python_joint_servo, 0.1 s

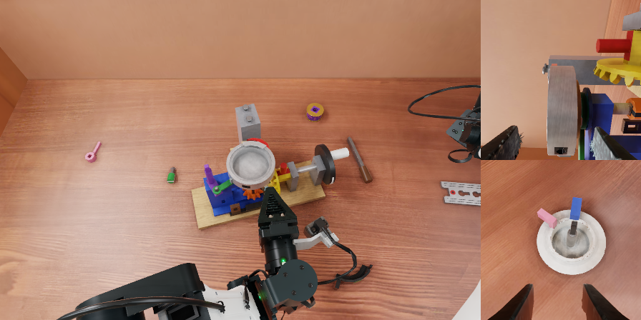R joints -19 124 86 -10 18 20, 506 -480 93, 51 -50 -70, -71 -70 -2, 33. L joints -66 110 36 68 -74 85, 297 -3 168, 99 16 -2, -2 0 -100, 49. Camera 54 8 754, 49 8 -87, 5 -100 -6
right.servo_j([-0.328, 2.161, 1.498, -0.180, 0.307, 0.345])
right.gripper.move(0.033)
left.servo_j([-1.145, 1.917, 0.630, 1.184, -1.289, 1.476])
left.gripper.move(0.049)

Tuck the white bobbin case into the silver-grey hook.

right.servo_j([-0.320, 2.226, 1.569, -0.195, 0.381, 0.411])
left.gripper.move(0.050)
